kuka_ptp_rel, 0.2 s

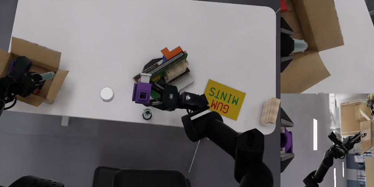R joints -46 -21 99 -53 98 55 -57, 400 48 269, 0 96 29, -100 0 1, 48. L joints -21 77 -51 -86 57 19 -20, 424 464 149, 48 -28 -83, -50 -86 0, 38. Camera 130 17 1420, 22 3 -97, 14 -99 0

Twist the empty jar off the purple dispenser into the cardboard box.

R: GRIP(3.2)
L: PTP_REL {A1 0.09, A2 -1.56, A3 -0.39, A4 2.00, A5 -1.09, A6 -0.93, A7 -0.36}
L: GRIP(0.0)
